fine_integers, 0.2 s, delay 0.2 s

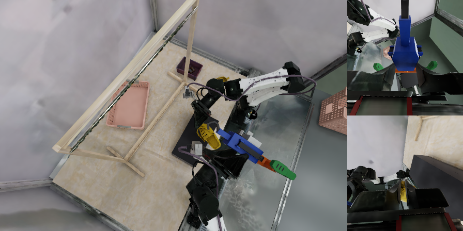R 207 -22 219, 29 92 -26, 14 -31 -94, 13. L 43 63 422, -23 -95 20, -29 26 92, 62. Camera 206 209 1007, 14 -27 -95, -89 -46 0
20712,-2193,21915,-18524,649,-3753,1346,4322,6254,42160,13153,-4007,914,6194

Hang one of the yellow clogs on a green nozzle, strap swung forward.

16383,238,33474,-14210,-4620,-4303,0,4732,6267,42309,12994,-3910,1273,2155
